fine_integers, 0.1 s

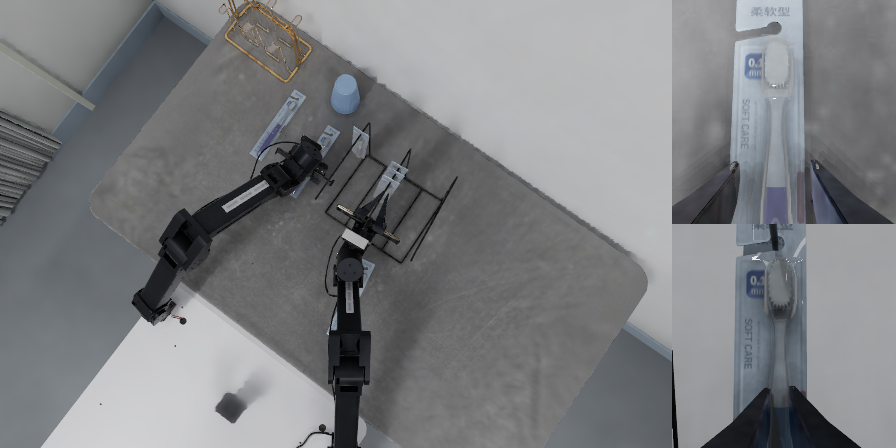R 562 -8 181, 92 10 37, 10 -99 1, 10. L 563 208 15, 53 3 -85, 5 -100 0, 36. Camera 365 -20 1214, 8 6 -100, 59 -81 -1
56227,-837,18101,-17182,-1022,-25324,967,56342,20837,1489,-30033,-738,-8599,3565

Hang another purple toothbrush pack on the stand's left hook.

56900,-703,17899,-17262,-1146,-25339,0,56343,20833,1501,-30023,-742,-8573,3626
